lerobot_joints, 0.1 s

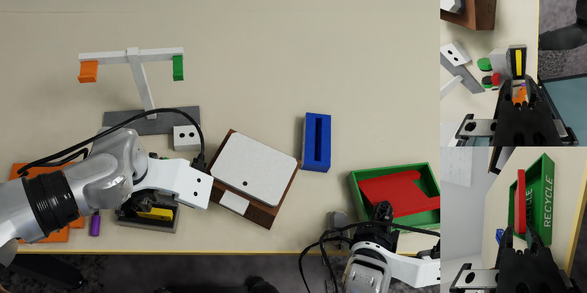R joints 13 -17 2 -22 82 -25 -41, 273 -295 51, 76 -51 -40, -51 -11 -85, 21. L joints -91 51 -86 -7 -21 52 -73, 282 106 95, -2 -3 -100, -99 15 1, 23. Camera 78 -9 677, 46 -1 -89, -1 -100 0
{"right_j1.pos": 13.5, "right_j2.pos": -16.9, "right_j3.pos": 1.9, "right_j4.pos": -22.0, "right_j5.pos": 81.8, "right_j6.pos": -24.9, "right_j7.pos": -41.1, "right_grip.pos": 26, "left_j1.pos": -91.0, "left_j2.pos": 51.1, "left_j3.pos": -85.9, "left_j4.pos": -7.0, "left_j5.pos": -20.9, "left_j6.pos": 52.1, "left_j7.pos": -73.1, "left_grip.pos": 28}

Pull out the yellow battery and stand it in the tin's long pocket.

{"right_j1.pos": 13.5, "right_j2.pos": -16.9, "right_j3.pos": 1.9, "right_j4.pos": -22.0, "right_j5.pos": 81.8, "right_j6.pos": -24.9, "right_j7.pos": -40.9, "right_grip.pos": 33, "left_j1.pos": -91.0, "left_j2.pos": 51.1, "left_j3.pos": -85.9, "left_j4.pos": -7.0, "left_j5.pos": -20.9, "left_j6.pos": 52.1, "left_j7.pos": -73.1, "left_grip.pos": 28}
